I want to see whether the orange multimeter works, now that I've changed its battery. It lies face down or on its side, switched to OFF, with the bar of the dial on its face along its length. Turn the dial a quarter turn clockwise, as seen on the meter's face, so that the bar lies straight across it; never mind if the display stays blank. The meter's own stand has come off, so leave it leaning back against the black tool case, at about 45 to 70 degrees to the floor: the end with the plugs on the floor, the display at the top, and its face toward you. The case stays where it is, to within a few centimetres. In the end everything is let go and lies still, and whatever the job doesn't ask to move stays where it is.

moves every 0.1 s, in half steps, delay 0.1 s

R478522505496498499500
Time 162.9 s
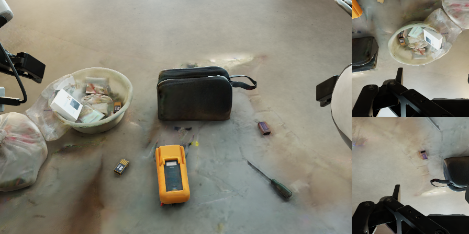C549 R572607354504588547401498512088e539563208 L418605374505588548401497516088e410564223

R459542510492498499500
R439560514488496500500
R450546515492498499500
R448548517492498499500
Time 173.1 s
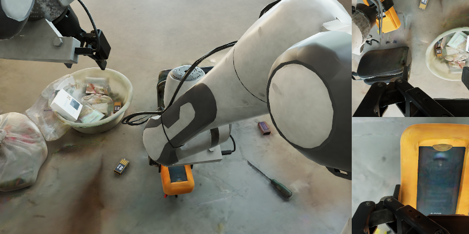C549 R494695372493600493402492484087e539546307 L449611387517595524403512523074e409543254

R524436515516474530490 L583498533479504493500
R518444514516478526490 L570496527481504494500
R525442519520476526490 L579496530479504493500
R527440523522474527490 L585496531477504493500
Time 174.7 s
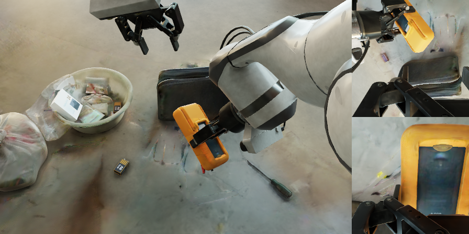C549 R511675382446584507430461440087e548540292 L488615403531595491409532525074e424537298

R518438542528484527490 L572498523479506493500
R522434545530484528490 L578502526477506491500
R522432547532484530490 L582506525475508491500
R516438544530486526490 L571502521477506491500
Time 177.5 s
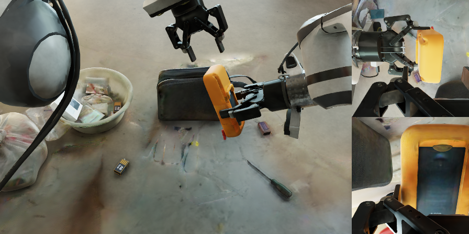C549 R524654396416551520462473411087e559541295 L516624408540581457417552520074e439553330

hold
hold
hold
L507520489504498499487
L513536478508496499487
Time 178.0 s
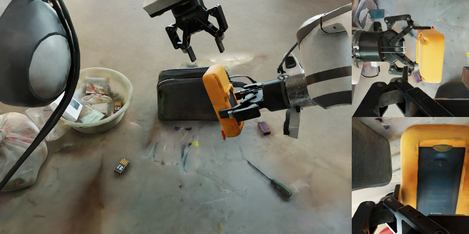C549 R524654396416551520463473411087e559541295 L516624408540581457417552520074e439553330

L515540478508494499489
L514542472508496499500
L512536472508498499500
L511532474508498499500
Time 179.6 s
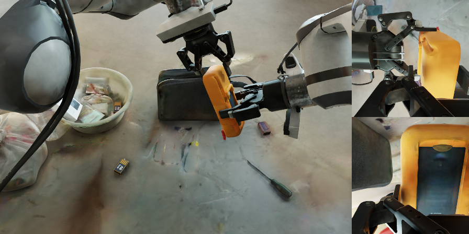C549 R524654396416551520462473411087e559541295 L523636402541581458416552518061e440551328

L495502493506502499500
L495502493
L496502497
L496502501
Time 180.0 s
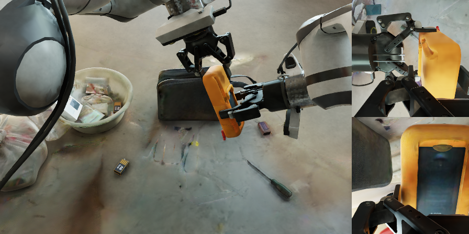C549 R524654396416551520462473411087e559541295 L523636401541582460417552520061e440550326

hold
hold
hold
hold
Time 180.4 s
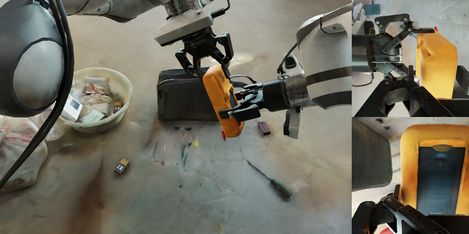C549 R524654396416551520462473411087e559541295 L522637401541582461417552521061e440550325

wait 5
L502502502500500500460
L502502502500500500460
L504504501500500500460
L504504501500500500460
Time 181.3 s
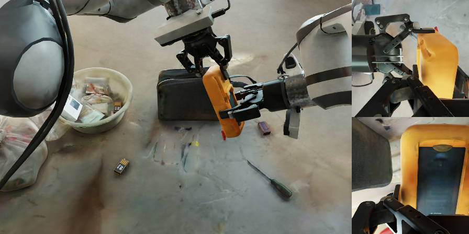C549 R524654396416551520462473411087e559541295 L522636401541582461417552521050e440550325

L504504501500500500460
L502504502500500500463
L502502502500500500463
L502502502500500500463
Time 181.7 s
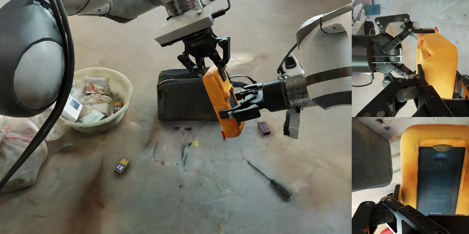C549 R524654396416551520462473411087e559541295 L522637401541582461417552521037e440550325

L502502502
L502502502
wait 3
R500496500500500500514
R502494498
R519484493
R535476489
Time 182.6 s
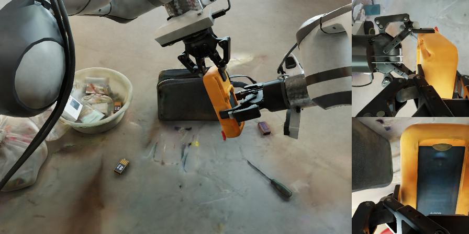C549 R524654396417551520462473412087e558541295 L522637401541582461417552521037e440550325

R558466482 L500494502
R577460474 L498488502
R571470474 L498484500
R565478475502506498500 L496486499484466516490
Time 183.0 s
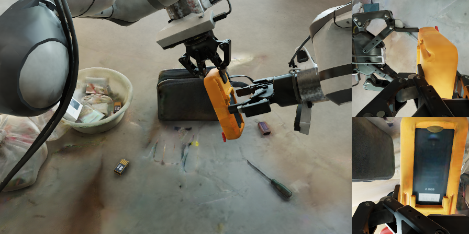C549 R531648395417551522461474412088e557540291 L523639402541582461417552521037e441550326

R555484476507514493500 L496488497466432531490
R545492472511520489500 L495490495453408545490
R536492469512524486500 L497492492448396549490
R526500466516528482500 L499492492444392552490
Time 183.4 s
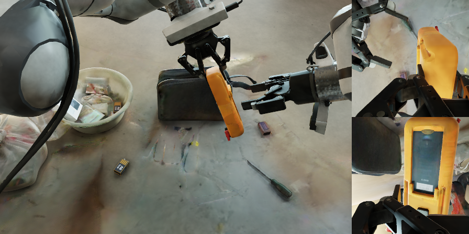C549 R538643394420552529454477414088e553538285 L522638402541582461409538485037e441550326

R519504463517530480500 L501492492442390552490
R511510460519530479500 L499492492442388552490
R502514457519528477500 L499492492442388552490
R496516458519528477500 L499492492442388552490
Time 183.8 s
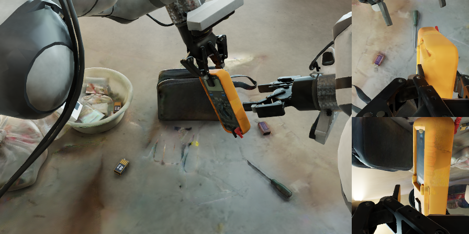C549 R539641391429555545440487421088e543536274 L522638403541583462429503430037e442550325

R492518459517528478500 L499492490444392550490
R497518466512520482500 L499492490458422536490
R500516468512518482500 L496492488462430531490
R505514473512516482500 L496494488462432531490
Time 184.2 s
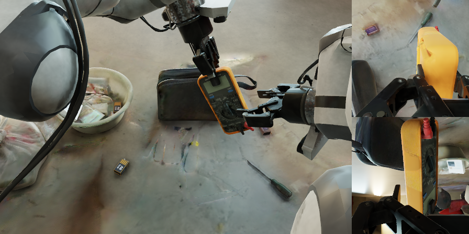C549 R537641387440556558429497429088e533538262 L523638403541583462474471408037e443550325

R503516475512516482500 L494494489460428534490
R503514475510518483500 L494494487458424536490
R503512475512518482500 L494494487456422536490
R505510475510518483500 L496494484458428534490
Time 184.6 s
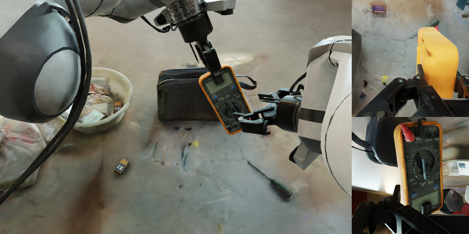C549 R536641384449555566423505437088e527540253 L523638403542583463515454413037e443550324

R505512479508510485500 L494494485471452522490
R506512485504504487500 L494494485481472513490
R509514491503502490500 L494494487489488506490
R510516497501500492500 L494494485490494503490
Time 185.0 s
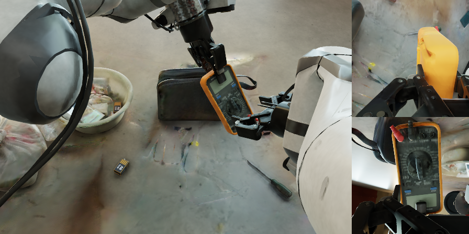C549 R536640382456555571419510442088e523543247 L523638403542583463541447426037e444550324

R508518499499500494500 L494494485492496503490
R506518499499498494500 L494496487494498503490
R504516499 L494496489
R502512502 L497496490
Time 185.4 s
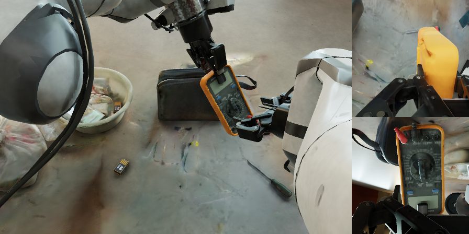C549 R536641381457555572419512442088e522543246 L523638402541583462543445428037e444550324

R501510504 L497496494
R501506504 L497496496
R501504504 L497496496
R501500506 L498496498
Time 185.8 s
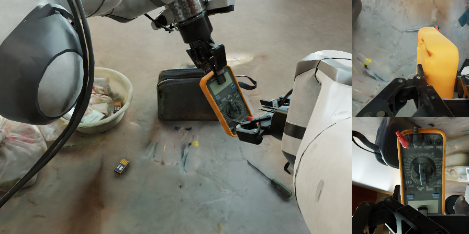C549 R536642381458556571420513442088e523543247 L522637402541582461543445429037e444550324

R501496506
R503494506
R503494506
R503496504
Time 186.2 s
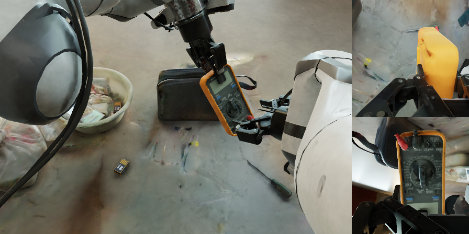C549 R536642381457556571420513442088e523542247 L522637402541582461543445428037e444550324

hold
hold
hold
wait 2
R494510517501498496460
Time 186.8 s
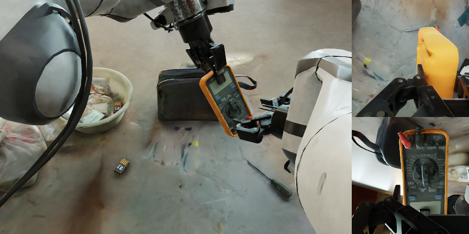C549 R537642382458556571420513442088e523542248 L522637401541582461543445429037e444550324

R490520530503496494460
R487526536503494494460
R487530536503494494460
R488528534503494494467
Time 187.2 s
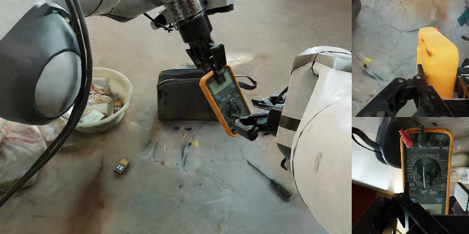C549 R535644385458556571421516441060e524541252 L522637401541582461543445429037e444550324

R488524530503494494477
R489518524503496494487
R490514519503496492500
R490514517503494490500
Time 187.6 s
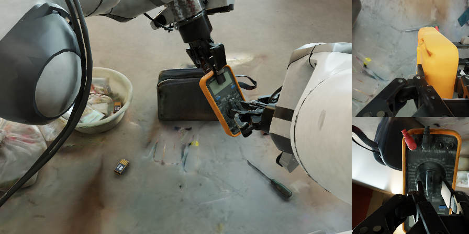C549 R534647388457556571423518439031e527539258 L522637401541582461543445429037e444550324

R492512515505494489500
R492510513503496494500
R494510513
R497508508
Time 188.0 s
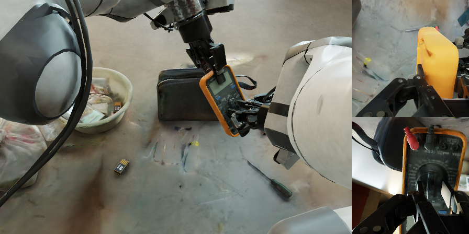C549 R532649390458556571425523437031e529538262 L522637401541582461543445429037e444550324

R499504506
R501502504
hold
hold
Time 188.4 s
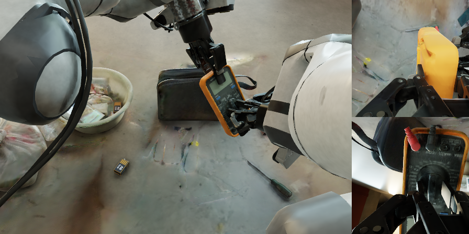C549 R532649391457557571426523437031e530538264 L522637401541582461543445429037e444550324

hold
hold
hold
hold
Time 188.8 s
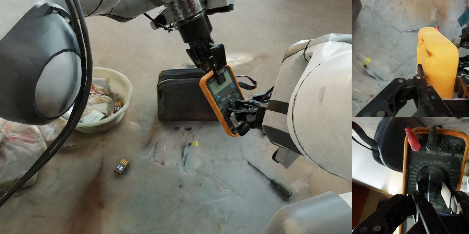C549 R532649391458557571426523437031e530538264 L522637401541582461543445429037e444550324

hold
hold
R498500500500502502469
R498498500498502502469
R498498498497504504471
